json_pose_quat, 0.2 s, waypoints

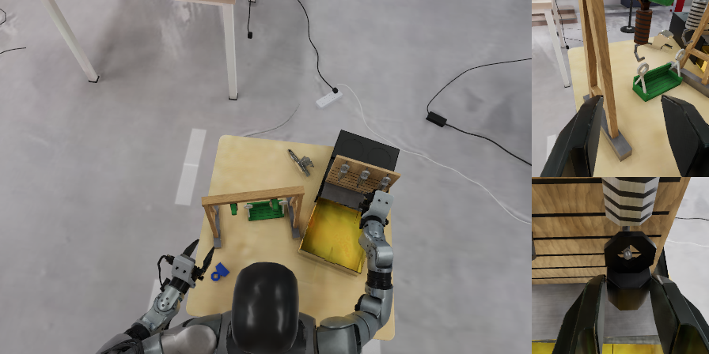R 392 -299 133, 85 -24 -47, -29 -96 -2, 28. L 206 182 161, 91 -38 -18, -39 -92 1, 42. Camera 9 22 1073, 42 1 -91, 7 -100 2
{"right": {"position": [0.392, -0.299, 0.133], "rotation": [0.065, 0.846, -0.130, 0.513], "gripper": 0.028}, "left": {"position": [0.206, 0.182, 0.161], "rotation": [0.129, 0.755, -0.150, 0.626], "gripper": 0.042}}

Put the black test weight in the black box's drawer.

{"right": {"position": [0.384, -0.295, 0.136], "rotation": [0.063, 0.847, -0.131, 0.512], "gripper": 0.000}, "left": {"position": [0.206, 0.182, 0.162], "rotation": [0.129, 0.754, -0.150, 0.626]}}
